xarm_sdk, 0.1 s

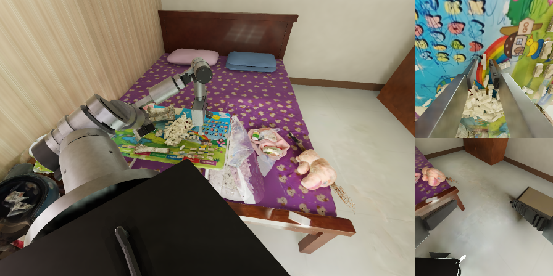R 406 -391 92, 81 2 -59, 4 -100 1, 92. L 474 564 22, 0 0 -100, -68 -73 0, 20. Base. Head 52 44. Camera 119 43 580, 43 58 -69, 80 -60 0
right.set_servo_cartesian([405.7, -390.9, 92.0, 178.7, -53.9, 3.2])
right.set_gripper_position(850)
left.set_servo_cartesian([474.4, 563.6, 22.3, -179.8, -0.1, -42.8])
left.set_gripper_position(182)
base.move(0.0, 0.0, 0.0)
head.move(52.0, 44.0)

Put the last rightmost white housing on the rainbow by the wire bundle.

right.set_servo_cartesian([405.6, -390.9, 92.0, 178.7, -53.9, 3.2])
left.set_servo_cartesian([474.9, 563.4, 17.1, -179.8, -0.1, -42.8])
left.set_gripper_position(187)
base.move(-0.1, 0.0, 0.0)
head.move(51.9, 44.0)
